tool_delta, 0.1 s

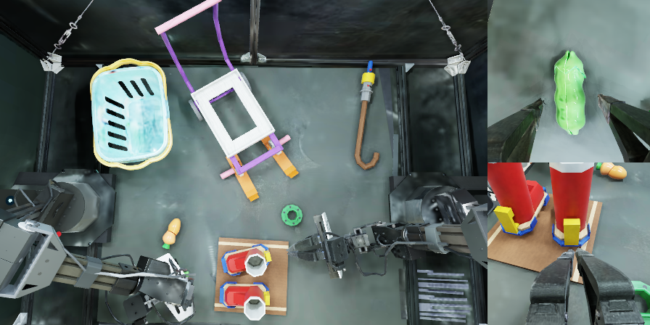R 109 797 -107, -91 34 -23, -24 0 97, 0. L -196 841 -193, -30 94 -15, -45 0 89, 54. Camera 866, -1 99 15, 100 1 0

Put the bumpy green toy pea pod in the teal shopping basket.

R500500500500500500500 L502498509500500501499
